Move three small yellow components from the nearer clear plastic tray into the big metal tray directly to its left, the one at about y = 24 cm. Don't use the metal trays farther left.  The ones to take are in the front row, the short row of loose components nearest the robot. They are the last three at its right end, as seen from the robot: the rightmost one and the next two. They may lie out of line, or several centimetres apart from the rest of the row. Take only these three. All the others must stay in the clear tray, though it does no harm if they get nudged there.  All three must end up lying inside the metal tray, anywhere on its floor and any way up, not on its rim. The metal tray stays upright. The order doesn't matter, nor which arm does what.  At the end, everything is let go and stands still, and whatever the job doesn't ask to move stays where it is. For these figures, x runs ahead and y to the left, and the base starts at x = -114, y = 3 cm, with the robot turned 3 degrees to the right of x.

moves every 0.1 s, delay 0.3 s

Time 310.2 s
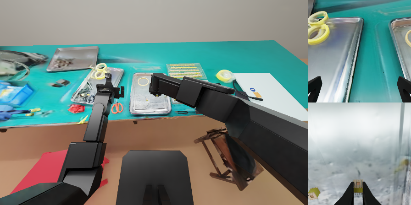C559 R509637350501600503600499494011e559560304 L440615352490552585599516502099e434600235

R496509489496501501500
R496509490497501501500
R496507492
R498498495
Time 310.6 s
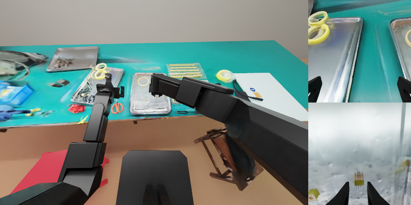C559 R508638350501600503600499494024e559561304 L440615352490552585599516502099e434600235

R500488499
R501476502
R500467504
R517466510503500500500
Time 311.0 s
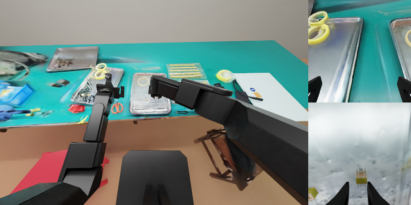C559 R508639347501600499600499492024e559561303 L440615352490552585599516502099e434600235

R531468514504502500500
R535474511504503499500
R536483508503504500500
R533487508503503501500
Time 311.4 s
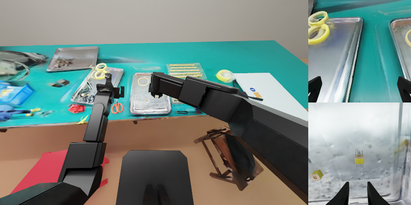C559 R512631346500600498600500490024e565559304 L440615352490552585599516502099e434600235

R536489508502504501500
R540493506501505500500
R539494505501504500500
R537494505502504500500
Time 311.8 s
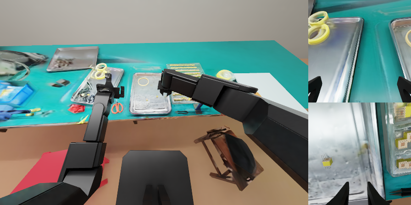C559 R526628347500600499599500484024e578558303 L440615352490552585599516502099e434600235

R538494504502504500500
R538496502501504501500
R538498500500504501500
R539500499500505500500
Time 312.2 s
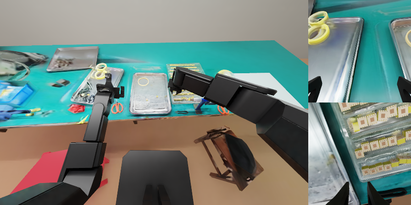C559 R540626350501600500597499477024e589556301 L440615352490552585599516502099e434600235

R538499499500505500500
R537499499500504500500
R539501500500505500500
R537503500500505500500
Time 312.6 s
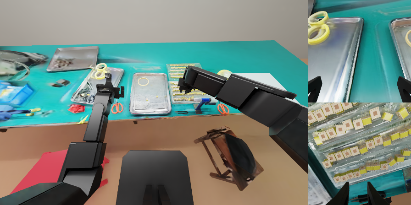C559 R555626350500600500596500471024e598555297 L440615352490552585599516502099e434600235

R533504500500504500500
R526504500500504499500
R519509499500503499500
R512513499
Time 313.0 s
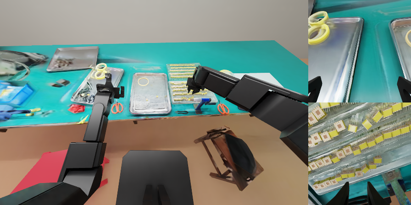C559 R566627351499600501594501467024e605554293 L440615352490552585599516502099e434600235

R509515497
R508512498
R507508499
R505507500
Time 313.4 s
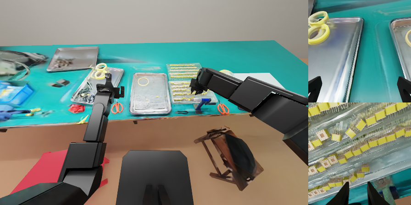C559 R571631351500600501594500465024e606555292 L440615352490552585599516502099e434600235

R503508499
R501509498
R499509498
R499506499
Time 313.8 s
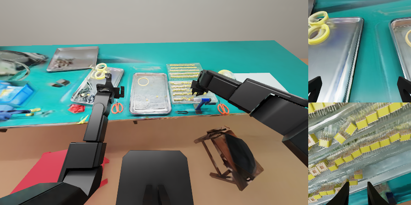C559 R574633351501600501593500464024e606556291 L440615352490552585599516502099e434600235

R500503499
R500501500
hold
hold
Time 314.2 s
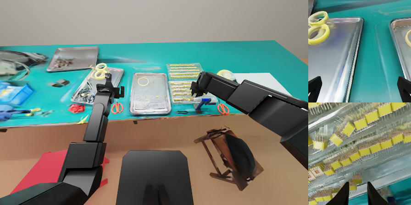C559 R574635351501600501593500464024e605557291 L440615352490552585599516502099e434600235

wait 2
R499501500
R498502500
R498504500
R499505500
R500506499
R501507499
R501506500
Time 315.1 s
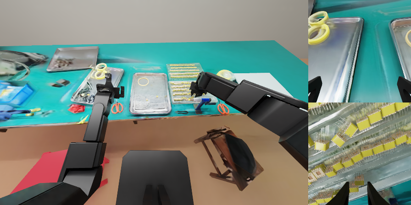C559 R573637351500600501594500465024e605558291 L440615352490552585599516502099e434600235

R501506500
R501504500
R501503499
R500502499499500500495
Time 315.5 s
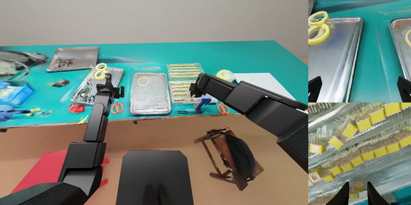C559 R573639351500600501594500465024e604559291 L440615352490552585599516502099e434600235

R500501500499500500495
R500500501500500500492
R500499501501500500492
R500499501500500500493
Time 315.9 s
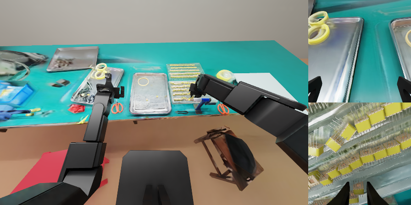C559 R573640351500600500593500464019e603559291 L440615352490552585599516502099e434600235

R500499500500500500495
R500499501500500500495
R500499500500500500495
R501499501501500500506
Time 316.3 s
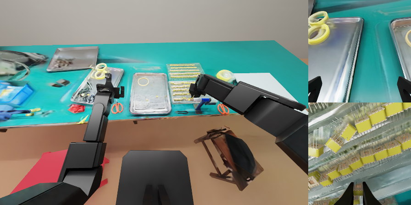C559 R573640351500600500593500464011e603559291 L440615352490552585599516502099e434600235

hold
R501497502
R502496504
R502492506
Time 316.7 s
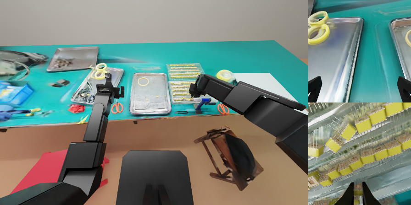C559 R573640351500600500593500464011e603559291 L440615352490552585599516502099e434600235

R503488507
R503483505
R501476507
R500467506
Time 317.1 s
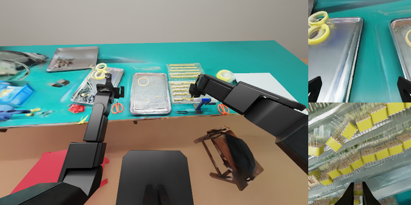C559 R573640350500600499594500465011e604559291 L440615352490552585599516502099e434600235

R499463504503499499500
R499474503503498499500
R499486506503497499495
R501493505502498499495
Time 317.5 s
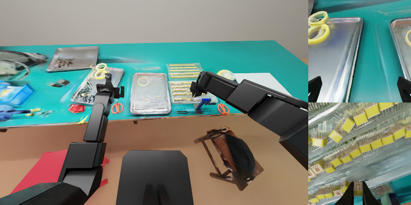C559 R573632349499600498593500462006e606557291 L440615352490552585599516502099e434600235

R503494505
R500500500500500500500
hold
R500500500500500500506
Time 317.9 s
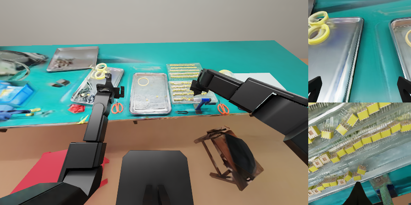C559 R572630349499600498593500463000e607555291 L440615352490552585599516502099e434600235

hold
R502501498496505499524
R503502496492511498524
R503505499492513497516
R498505505493510498500
R498505505494509499500
R502505504494511498500
R503505503492513497500
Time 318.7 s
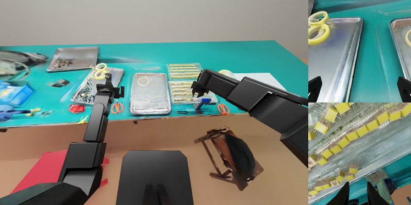C559 R573633347500599487587493451023e603555294 L440615352490552585599516502099e434600235

R501503505494509498500e482491515
R500501506497505499500e488490512
R505499506499503497500
R504499504500503498500
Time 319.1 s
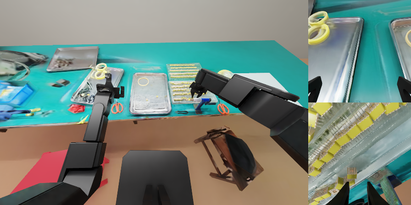C559 R572636346498597476579487440023e597555297 L440615352490552585599516502099e434600235

R499498504
R498497504
R498497503
R498497504
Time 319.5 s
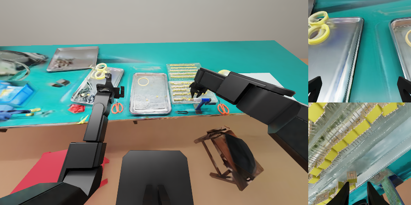C559 R574636346500597475577484438023e595554299 L440615352490552585599516502099e434600235

R498497504
R498498503
hold
hold
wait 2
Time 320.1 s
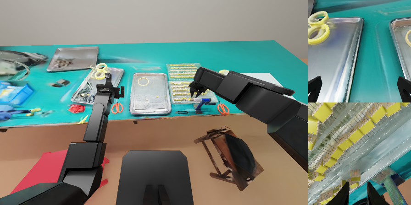C559 R573636347500597476577485438023e594553300 L440615352490552585599516502099e434600235

hold
R500501500
R499502501
R498503501
R498504500
R499506500
R500508499
R500509497
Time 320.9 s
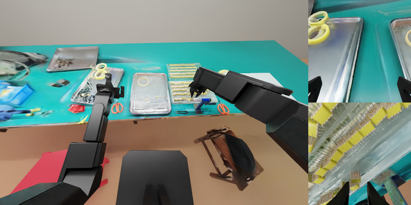C559 R573636348501597476577484438023e593554300 L440615352490552585599516502099e434600235

R500510496e496500502
R499508497e497499502
R504506498
R502501501500499499495
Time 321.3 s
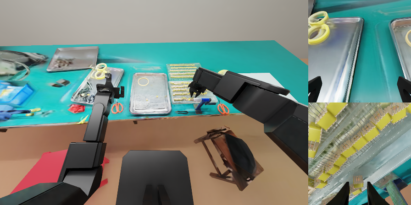C559 R572639348498597476577486437023e592554301 L440615352490552585599516502099e434600235

R502501501500499499495
R502501500500499499492
R503501500500500499492
R503501500500500499493
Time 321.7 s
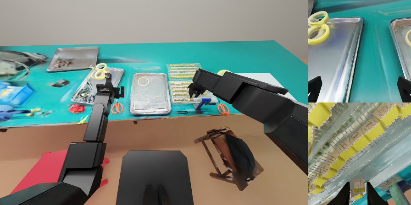C559 R572640348499597475577485438018e591554301 L440615352490552585599516502099e434600235

R502501500500500499495
R501501500500499499495
R500501499500499500495
R500501499500500500506
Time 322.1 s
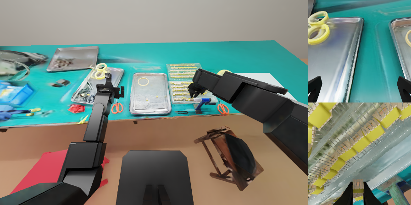C559 R572640348500597475577484438012e591554301 L440615352490552585599516502099e434600235

hold
hold
hold
R501499501
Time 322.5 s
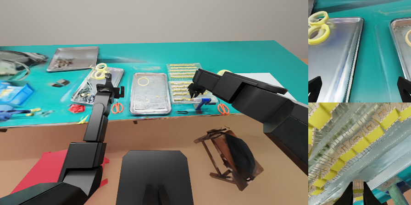C559 R572640348500597475577484438012e591554301 L440615352490552585599516502099e434600235

R503496503
R503493505
R505489507
R504482507
R503477506
R499472502
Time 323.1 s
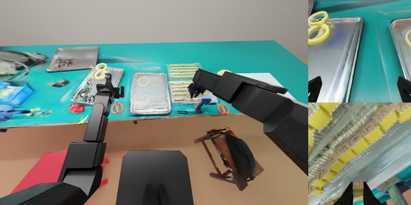C559 R573639348500597475577484439012e591553301 L440615352490552585599516502099e434600235

R498469498
R497478500502498501500
R497488503502497501500
R499495502
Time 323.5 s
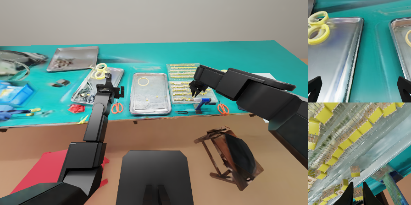C559 R573633348500597474576483437012e593550302 L440615352490552585599516502099e434600235

R500496502
R501496502
R501496502
R501496502
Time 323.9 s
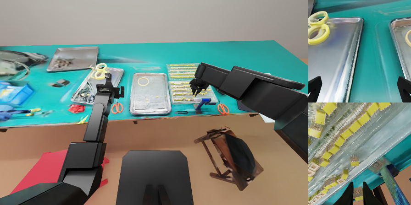C559 R572629348500597475577484438012e596548301 L440615352490552585599516502099e434600235

R501497502
R501498501
hold
hold
hold
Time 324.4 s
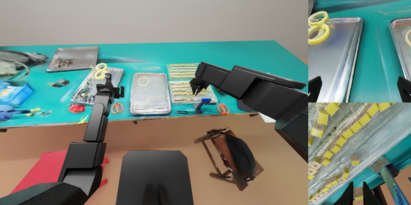C559 R572629348500597476577485439012e597548301 L440615352490552585599516502099e434600235

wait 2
R510504501
R521509501
R528516500
R531521498499504499500
R521523495498504499500
R511526492497503500500
